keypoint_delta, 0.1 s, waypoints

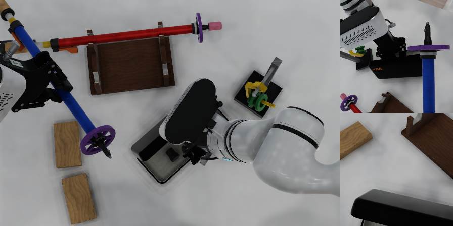R 37 904 197, -32 92 22, 57 0 82, 15. L -155 722 225, 50 86 8, -66 43 -62, 15. Camera 924, 0 97 26, 100 0 0

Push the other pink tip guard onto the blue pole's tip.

R514457489506499513488499489 L500499499510494510491507492
